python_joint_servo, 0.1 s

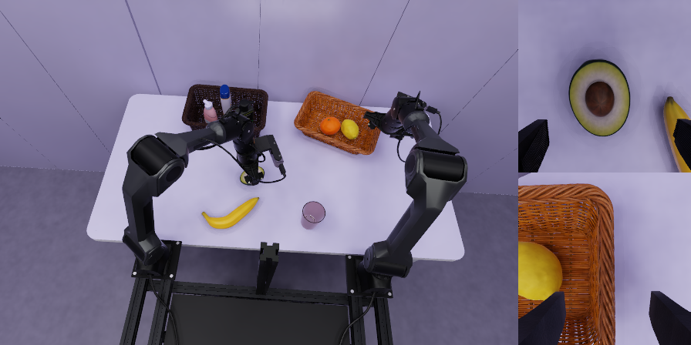R joints -6 108 -78 -7 41 19, 449 -371 131, 39 -10 -92, -37 -93 -6, 62. L joints -38 111 -74 -8 53 33, 284 57 98, 3 -10 -99, -93 -36 1, 96. Camera -185 19 953, 47 1 -88, 7 -100 2
right.servo_j([-0.110, 1.885, -1.367, -0.119, 0.710, 0.325])
right.gripper.move(0.062)
left.servo_j([-0.660, 1.931, -1.295, -0.146, 0.931, 0.576])
left.gripper.move(0.096)

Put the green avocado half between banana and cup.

left.servo_j([-0.649, 2.010, -1.272, -0.149, 0.833, 0.584])
left.gripper.move(0.097)
